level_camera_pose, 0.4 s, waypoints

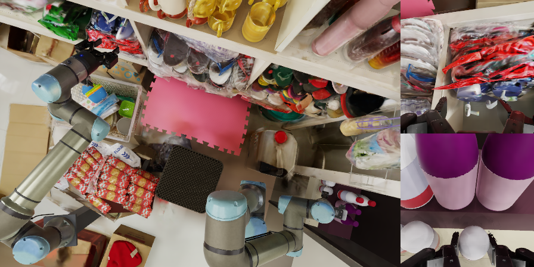R 629 1070 -270, 51 85 -13, -25 0 -97, 39. L -318 844 395, 37 57 73, -89 0 45, 71. Camera 1202, 4 100 7, 100 -4 0
R657767183551585487475500403039 L420711349537557573411500545071

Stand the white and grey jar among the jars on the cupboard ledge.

R657768183551585487475500403051 L420711349537557573411500545072
